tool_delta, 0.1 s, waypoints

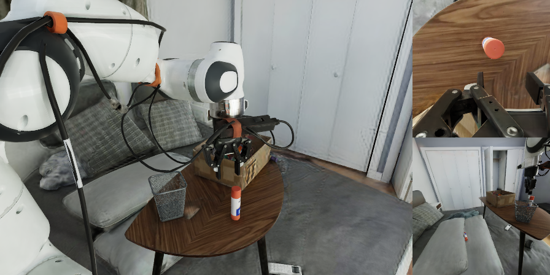R 50 428 628, 2 99 -13, -94 -2 -35, 55. Camera 564, -1 45 89, 100 3 0

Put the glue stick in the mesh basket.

R520497494502492501499
